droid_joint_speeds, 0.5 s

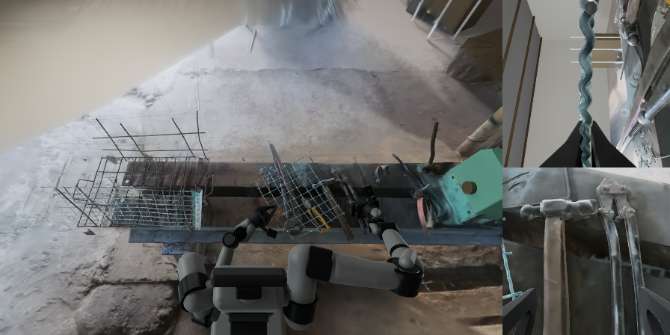R joints -48 96 -73 -94 76 -8 -22, 404 -488 144, 76 18 -62, 25 -97 2, 73. L joints 33 9 -25 -131 -98 -35 -12, 382 -118 121, 61 -79 -1, -1 0 -100, 5. Camera -123 4 1231, 54 -1 -84, 0 -100 1

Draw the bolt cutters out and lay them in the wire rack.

[0.20, -0.14, 0.10, 0.35, 0.06, -0.23, -0.18, 0.17, 0.00, 0.00, 0.00, 0.00, 0.00, 0.00, 0.00, 1.00]
